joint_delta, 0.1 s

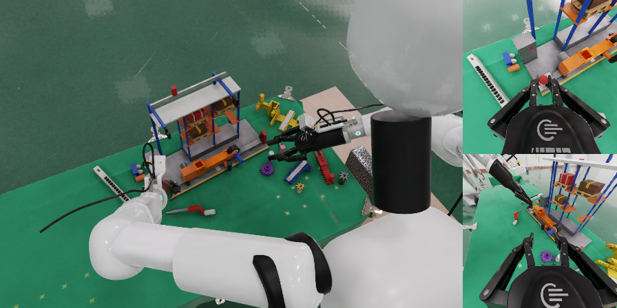R joints 63 -57 -37 30 -56 -68 -24, 490 -73 151, 40 81 -44, 90 -43 4, 52. L joints -83 48 111 -57 -19 3 20, 574 263 58, 61 -25 -75, -39 -92 0, 24. Camera -133 351 1196, 52 -24 -82, -42 -91 0

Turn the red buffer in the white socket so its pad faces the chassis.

R500500500500500500500501 L503500495500500500502476
